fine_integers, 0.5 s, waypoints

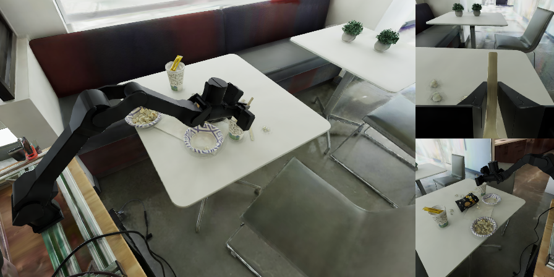R 672 -93 145, 95 -13 -29, -14 -99 0, 9. Camera 173 -423 622, 46 48 -75, 75 -66 3
67203,-9344,14526,24497,-1671,18185,912

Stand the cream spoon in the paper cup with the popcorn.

67192,-9346,13454,24508,-1672,18171,844
